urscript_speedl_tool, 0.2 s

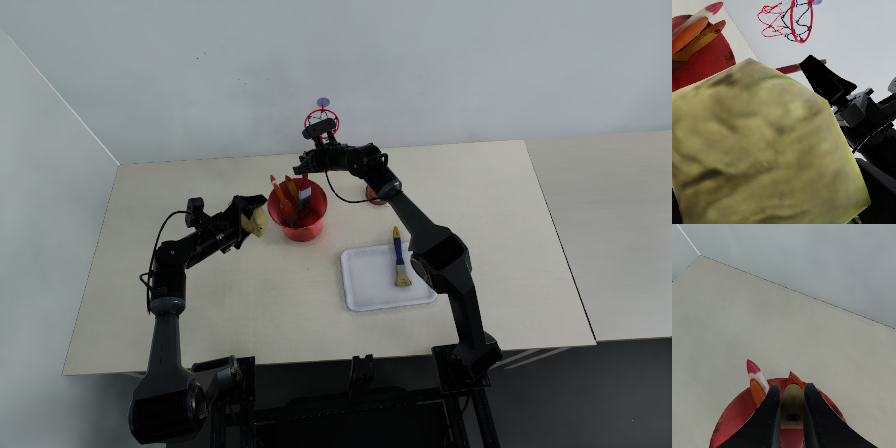R -91 791 611, -63 61 48, 73 26 63, 12. L -198 750 425, 55 45 71, 40 -88 24, 85. Camera 1071, -2 88 47, 100 2 0

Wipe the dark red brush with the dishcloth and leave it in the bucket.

speedl(in_tool([-0.141, -0.038, 0.111, -0.35, -0.05, -0.45]), a=5) # right
rq_move(255) # right
speedl(in_tool([0.000, 0.000, 0.000, 0.00, 0.02, 0.00]), a=5) # left
rq_move(75) # left
